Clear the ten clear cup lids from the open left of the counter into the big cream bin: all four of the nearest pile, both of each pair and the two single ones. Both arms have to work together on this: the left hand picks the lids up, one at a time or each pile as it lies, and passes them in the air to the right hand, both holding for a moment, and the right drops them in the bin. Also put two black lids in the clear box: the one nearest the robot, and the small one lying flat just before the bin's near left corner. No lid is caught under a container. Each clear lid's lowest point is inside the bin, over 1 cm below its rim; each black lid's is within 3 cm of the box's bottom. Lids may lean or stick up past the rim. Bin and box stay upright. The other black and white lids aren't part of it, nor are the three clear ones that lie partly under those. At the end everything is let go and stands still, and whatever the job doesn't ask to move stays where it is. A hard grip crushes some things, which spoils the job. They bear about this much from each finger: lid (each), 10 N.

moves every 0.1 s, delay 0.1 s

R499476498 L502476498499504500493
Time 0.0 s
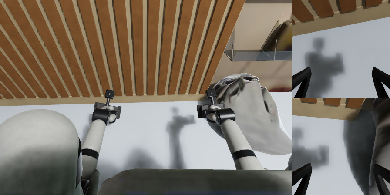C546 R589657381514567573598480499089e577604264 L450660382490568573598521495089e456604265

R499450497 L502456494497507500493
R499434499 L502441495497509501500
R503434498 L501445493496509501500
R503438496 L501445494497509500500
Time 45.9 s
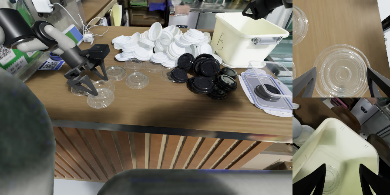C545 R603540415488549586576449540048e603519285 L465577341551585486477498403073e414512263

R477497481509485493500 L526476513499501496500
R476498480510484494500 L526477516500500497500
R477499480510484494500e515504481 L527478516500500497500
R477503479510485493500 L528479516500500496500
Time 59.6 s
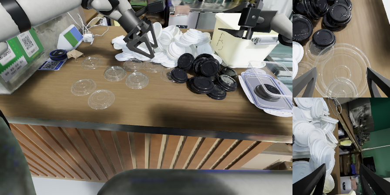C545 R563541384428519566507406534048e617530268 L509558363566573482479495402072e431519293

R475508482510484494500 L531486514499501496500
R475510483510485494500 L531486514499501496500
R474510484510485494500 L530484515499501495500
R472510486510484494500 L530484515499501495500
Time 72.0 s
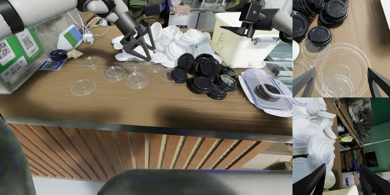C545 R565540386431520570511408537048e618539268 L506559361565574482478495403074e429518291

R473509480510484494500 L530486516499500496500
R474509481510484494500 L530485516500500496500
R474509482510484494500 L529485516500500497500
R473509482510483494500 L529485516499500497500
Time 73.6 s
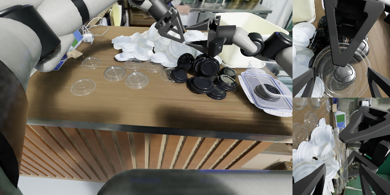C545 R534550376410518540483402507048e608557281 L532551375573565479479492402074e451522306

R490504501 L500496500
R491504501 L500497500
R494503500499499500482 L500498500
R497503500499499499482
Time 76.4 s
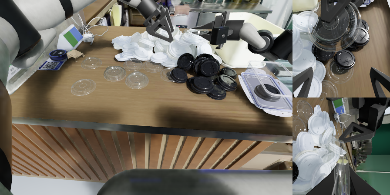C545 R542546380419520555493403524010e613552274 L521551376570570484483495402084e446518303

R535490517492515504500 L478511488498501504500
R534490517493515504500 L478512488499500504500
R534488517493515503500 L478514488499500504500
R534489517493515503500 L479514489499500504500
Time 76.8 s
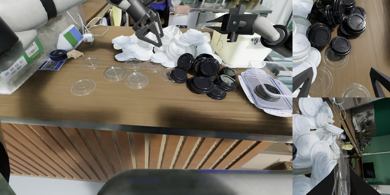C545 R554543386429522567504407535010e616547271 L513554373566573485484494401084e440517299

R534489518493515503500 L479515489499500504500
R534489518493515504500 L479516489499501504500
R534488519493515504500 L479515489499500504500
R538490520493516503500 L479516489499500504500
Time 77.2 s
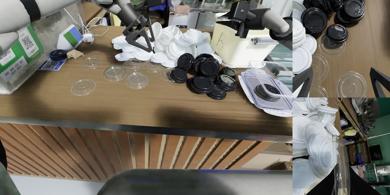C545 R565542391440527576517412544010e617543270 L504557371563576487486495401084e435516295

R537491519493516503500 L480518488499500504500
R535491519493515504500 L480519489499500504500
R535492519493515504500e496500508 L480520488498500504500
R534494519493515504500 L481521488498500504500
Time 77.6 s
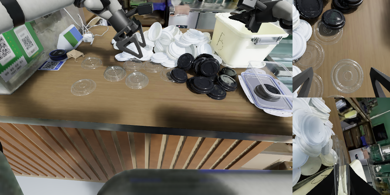C545 R579541398455533583529418549010e617540271 L496562368560580489488495401084e431515291

R534494518493515504500 L482521488499500504500
R536493519493516504500 L483523488499500504500
R534494518493515504500 L483524488498500504500
R521496511496509502500 L490518491498500503500
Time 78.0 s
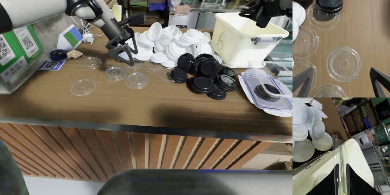C545 R592540405469540586544426551010e615540275 L489568366556583490489496401084e427515287

R519497509496508502500 L495518492498501503500
R522499510495510502500 L499519492499501503500
R525499511496511502500 L499522491498501502500
R514496506498506502500 L499517491
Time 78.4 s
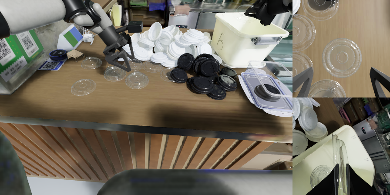C545 R599541408477545586551430550010e612539279 L487573365553585492491496401084e426515286

R512497504498505502500 L501514494498501501500
R515499505497506501500 L504513495499500501500
R516499505497507501500 L506514494499501501500
R512498504498506501500 L507513492499501501500
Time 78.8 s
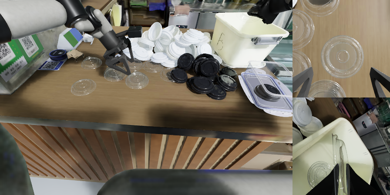C545 R603541410481548586555433550010e611538281 L486576365552585493492497400084e426516286

R511497503499505501500 L506512493
R512499503498505501500 L506512493
R513500503498505501500 L505513495499501501500
R511498503499505501500 L506513494
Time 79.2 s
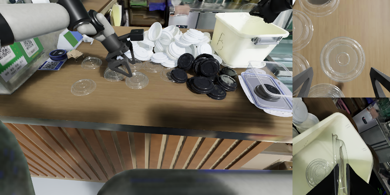C545 R606542412484549585558435549010e610538283 L487578365552585495492499400084e426517286

R508497502499504500500 L505510493
R507498501 L504507493
R506497500 L503506493
R506498499 L503506493
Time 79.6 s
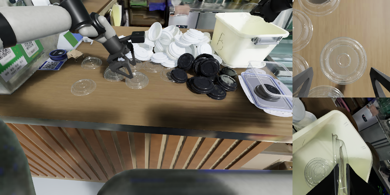C545 R607542412485550585559436548010e609537284 L488579365551586495492499400083e426517287

R506498499 L503507493
R506498499 L502506495
R504497500 L501503497
R503497500 L501500498
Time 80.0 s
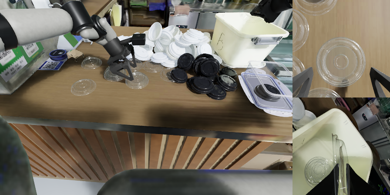C545 R607542412486551585560436548010e609537284 L488581364551586494492498400083e426518287

R502498500
R502499500
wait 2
R504507504498506505500 L504505499500499500500
R507515508495512510500 L508510499501499501500
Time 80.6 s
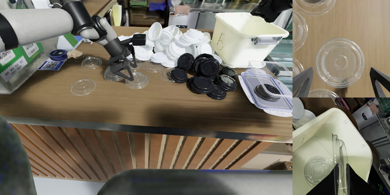C545 R608542412487551585561437547010e608537285 L489581364551586493491497400083e426518287

R505520511494514513500 L510513500502499501500
R502519512495513513500 L508511502503499500500
R502517512495514513500 L505508503503498500493
R503517511495514513500 L504507503502499500493
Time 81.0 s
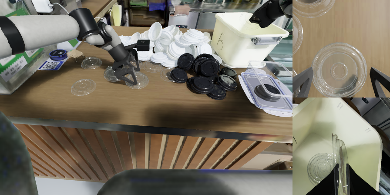C545 R612551416496557582579451538010e603539290 L492586363550586495492499400082e426520288

R499508508497507507539 L503504502502499500491
R496500504500502503539 L501501503502499500495
R497496501501500500526
R499498500500500500506 L498500502
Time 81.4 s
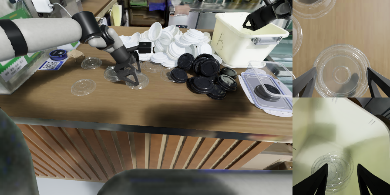C545 R612554418498560580586460532045e598539295 L493587363550586496492500400073e427520288

L498500502
R498499500 L499500502
R498499500
R496491498 L499494501
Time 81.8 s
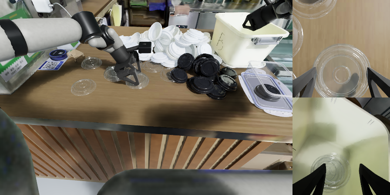C545 R612554418499560580586460531048e598539295 L493587364550586497493501400073e427520288

R493481497 L499488500
R487471494505493497500 L501481500499501499500
R481469492510486495500 L502475501499501497500
R480478487511483493500 L504473502499502496500
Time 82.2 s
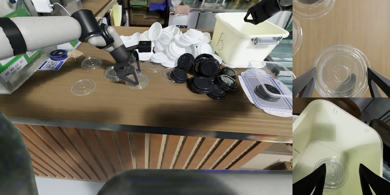C545 R608544417496555583583456534048e601538293 L493585363550586495493499400073e427519288

R482494484508485493500 L504473503500502496500
R478499482508484493500 L505475504499501496500
R475494482510484494500 L508475504499501496500
R477497480510484494500 L510475505499502497500
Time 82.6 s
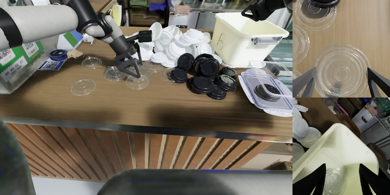C545 R599538411481544588569443544048e609541284 L495577363554584493491498400073e427518288

R477502480510485493500 L514476504499502496500
R477505480510485493500 L515477504499502496500
R475505480510484493500 L514479504499502496500
R475505480509484493500 L515479505499502496500
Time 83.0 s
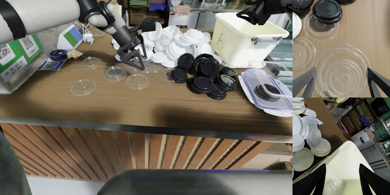C545 R589537404465534588553430548048e614545275 L499570365558581491489497401073e429517290

R475505479509484493500 L516480505499502496500
R475505479510484494500e505512488 L517481505499502496500
R476506479510485494500e503513490 L518481505499502496500
R474509480510485493500 L518481505499502496500
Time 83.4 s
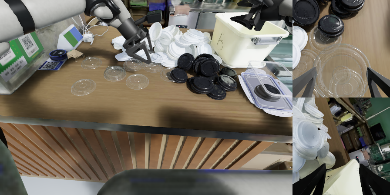C545 R579537396449525582535419547048e617548270 L505565367561578489487496401073e432517293

R473509479510484493500 L519481505499502496500
R474506479510484493500 L519482505499502496500e509504510
R475505479511484493500 L519483505499502496500e510505511
R475506479511484493500 L519485505499502496500
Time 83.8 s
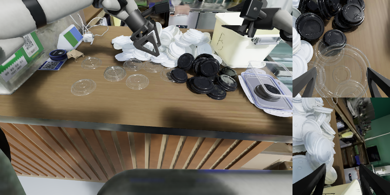C545 R568540388434520573517410540048e617552268 L512558369565575488485496401073e436518296

R475508480510484494500 L518491504497502496500
R476510482509484494500 L519491504497502496500
R475510482509484494500 L520488506498502496500
R474507483510484494500 L520488506499502496500
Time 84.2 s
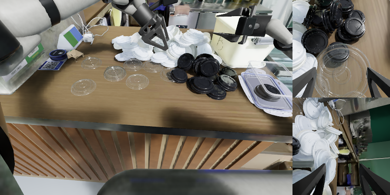C545 R557543380421518559500404528048e615556269 L519555371568572485483495402073e440519300

R473504483511484494500 L519488505499502496500
R472508486511484493500 L519488505499503496500
R471509488511484493500 L519489506499503496500
R471507496506491497500 L519490505499502496500
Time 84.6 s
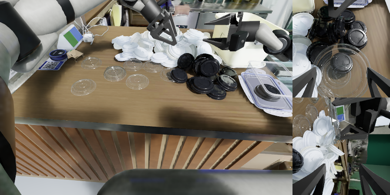C545 R547547373412519543485402512048e611559275 L526552373571568482482494402073e446520303

R473505502502497499500 L517491504499502497500
R477506504 L513492503499502498500
R485502501 L507493502
R488501501 L503494500
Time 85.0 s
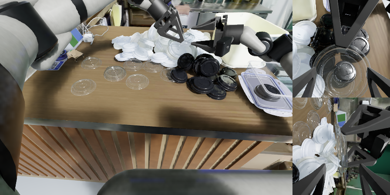C545 R538550374410519540483402508048e607563279 L532551375573566480480493402073e451521306

R489502503 L500495500
R487504502 L500495500
R489502502 L500495500
R491502502 L500495500
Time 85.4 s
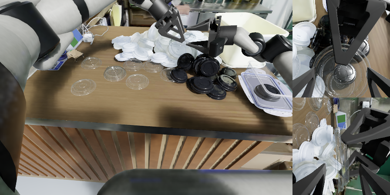C545 R534551375410519539483402508048e605564280 L532551375573566480480493402073e451521306

R492501502 L500497500
R492502503 L500498500
R492501503
R495501502500499500482
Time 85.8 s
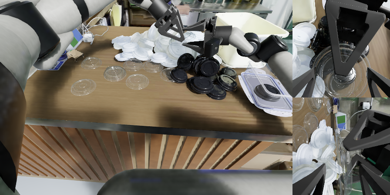C545 R531551376410519539483402507048e604565282 L532550375573565480479493402073e451521306

R498501502499500500482
R499502501499500500476
R498502499500499500487
R499502500500500500487
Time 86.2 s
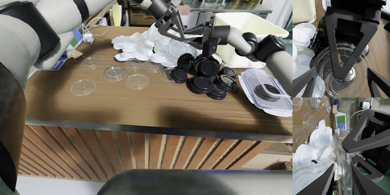C545 R530551377410519539483402508018e603565282 L532550375573565480479493402073e451521306

hold
hold
hold
hold
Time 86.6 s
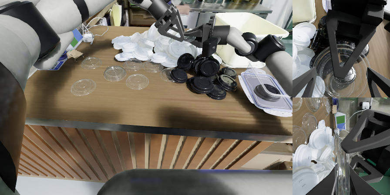C545 R530551377410519539483402508010e603565282 L532551375573565480479493402073e451521306

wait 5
R500499500 L500499500500500499510
L500498500500500499510
R507495501497505502500 L492498500500499501507
R515492503493510503500 L484500499500499503500
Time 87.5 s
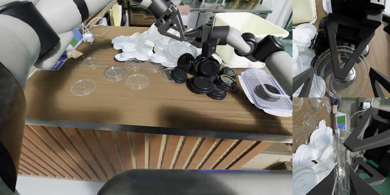C545 R530551377410519540483402508010e603565282 L532550375573565480479493402082e451521306

R525489505492513504500 L476503498500499504500
R532488508492514504500 L474505496501499505500
R533489509492514504500 L475508494500499505500
R532490510492513503500 L475508494500499504500
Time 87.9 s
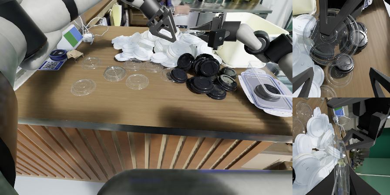C545 R539547380417518553492402521010e608564276 L524551375571568482481493402082e447520304

R531491512492513503500 L476509493501499504500
R531491513492513504500 L476510493501500504500
R530491513492513504500 L476511493500499504500
R531492513492513504500 L476512494500498504500
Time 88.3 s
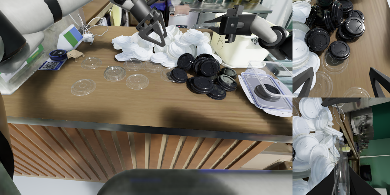C545 R552543385428521566502405532010e612561272 L515554373567572483482493402082e441519300

R530492514492513504500 L476514493500499504500
R530493514492513504500 L477513493501499504500
R529493514492512504500 L477515493501498504500
R531491515492513504500 L477516494501498504500
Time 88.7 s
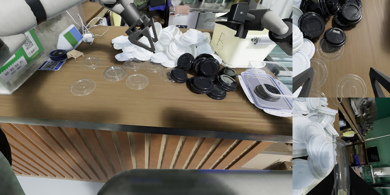C545 R564542390439525575514410541010e614558271 L507557370563576484483493402082e436518296

R532491516492513504500 L477517494500498504500
R534490517493514504500 L478517493500498504500
R533491517493514504500 L478518493501498504500
R531493517492513504500 L478518493501498504500
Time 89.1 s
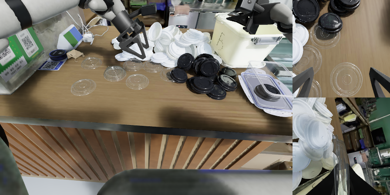C545 R577541396453531582527416547010e614555272 L499562367560579485485493401082e431517292

R531495516492513505500 L478519494501498504500
R530495516493513505500 L479520494501499504500
R529497516492513505500 L481521493500499504500
R529497516492513505500 L482522492500498504500
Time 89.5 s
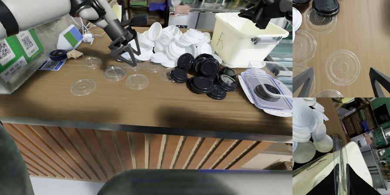C545 R590540403467538586541423550010e613551275 L492568365556582487486494401082e428517289

R528496515494512504500 L487523494501498504500
R524496513495510503500 L492522496501499503500
R518498510495508503500 L496519496500499502500
R509497505497504502500 L498513497
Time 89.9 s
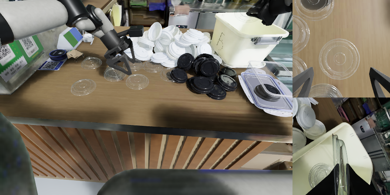C545 R601541408478545587552430549010e611547280 L487576363553584488488494401082e426518287

R508497504498503502500 L500511499501499502500
R509500505498504502500 L502510500
R510501505497505502500 L503511499
R507500504498504502500 L503510499501499501500
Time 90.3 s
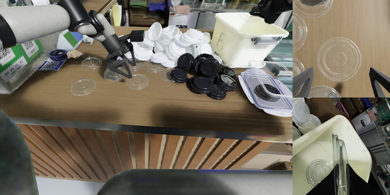C545 R604541410482548586556433549010e610545282 L488579363552585490488495401082e425519287

R507498504498503501500 L504510499
R508499503498503501500 L504509499
R507499503498503502500 L503510500501499501500
R506499503499503502500 L502510499
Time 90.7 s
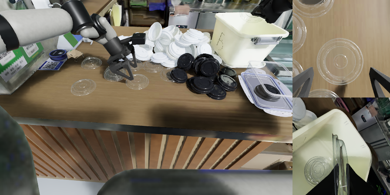C545 R607541411486550586559435548010e609544284 L489581364551585491489496401082e426519287

R503499502 L502507498
L501505498
L501504499
L501503499
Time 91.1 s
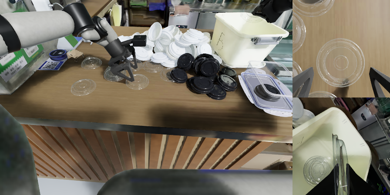C545 R608542412486550586560436547010e608544285 L489582364551586492490497401082e426520287

L500503499
L500503499
L500503499
L500502499
hold
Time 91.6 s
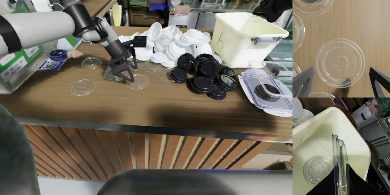C545 R608541412487550586561436547010e608544285 L489583363551586492490497401082e426520287

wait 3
R500508503497506505500 L503505500501499500500
R500516507495512509500 L506510499502499501500
R496520510494513511500 L507513498
R495519510494513512500 L507511499502499500500
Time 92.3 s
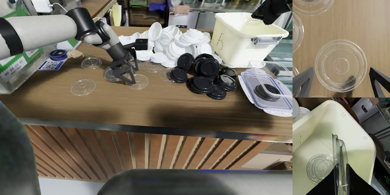C545 R609546413492554584571444543010e605544288 L490585363550586494491498400082e426521288

R497516510495514512500 L506508500502499500494
R496516511495514511500 L505507499501500500494
R495509507498508507539 L502503501500500500491
R498500503500503502539 L502501500500500500495
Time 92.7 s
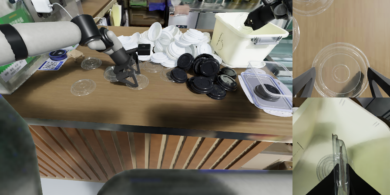C545 R608554417497560580586460533016e599545294 L492589363550586496492501400075e426522288

R501496501501500500526
R502496500501500499506
R501496500
R502496500
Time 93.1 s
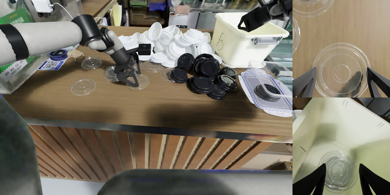C545 R607555417497560580586461532048e597545295 L493588363550586497492501400072e426522288

R501498500
R498488499 L500495500
R494479497 L500489500
R488473494505494497500 L501481500499501499500
